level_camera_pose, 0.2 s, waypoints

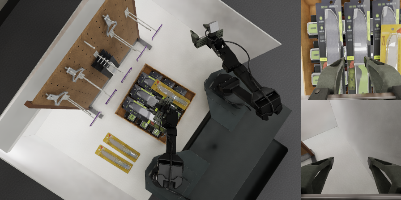R 249 1164 421, -41 56 72, 89 9 44, 69. L 42 1319 24, -31 93 18, 53 2 85, 42. Camera 1436, 0 100 5, 100 0 0
R562791355459556572589509544069 L511830256469593518553502585042

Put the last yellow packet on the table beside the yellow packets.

L519828262468592521554500584043
